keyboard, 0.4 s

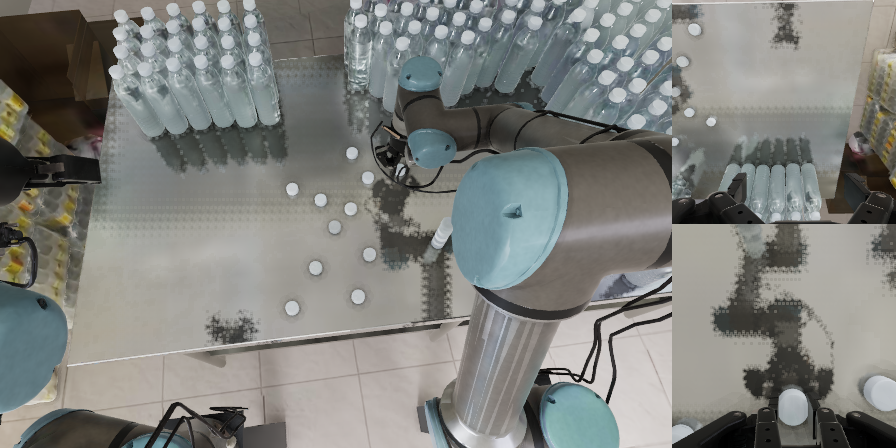R 142 852 546, 0 100 0, -99 0 -11, 28. L -369 453 279, -5 88 46, -99 0 -10, 87. Camera 866, -2 91 42, 100 2 0

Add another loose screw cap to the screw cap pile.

R> a1 r8 w1 x12
